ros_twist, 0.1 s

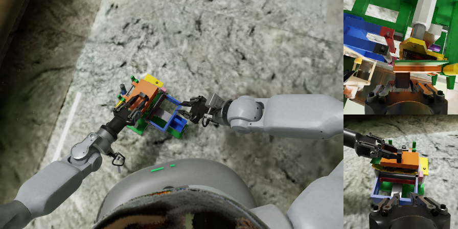R 388 -87 214, 39 54 -75, 81 -59 0, 22. L 458 33 196, 64 -73 -24, 67 68 -29, 31. Camera 115 -5 1261, 24 -5 -97, -20 -98 0

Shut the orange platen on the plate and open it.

right_twist: {linear: {x: 0.000, y: 0.000, z: 0.000}, angular: {x: 0.00, y: 0.00, z: 0.00}}
right_gripper: {position: 0.022}
left_twist: {linear: {x: 0.022, y: 0.030, z: 0.042}, angular: {x: -0.48, y: 0.45, z: -0.03}}
left_gripper: {position: 0.024}
